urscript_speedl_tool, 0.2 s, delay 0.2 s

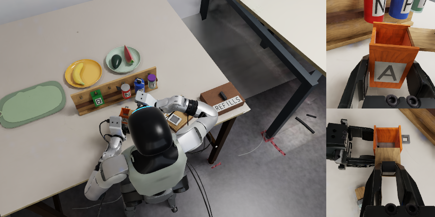R -115 990 605, -81 57 14, 17 0 99, 16. L -169 1037 611, 18 17 97, 98 -1 -18, 42. Camera 1104, 0 84 54, 100 -1 0

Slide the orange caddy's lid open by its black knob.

speedl(in_tool([0.002, 0.000, 0.001, -0.06, -0.01, 0.02]), a=5) # right
rq_move(156) # right
speedl(in_tool([0.008, 0.006, 0.000, -0.01, 0.02, -0.01]), a=5) # left
rq_move(254) # left
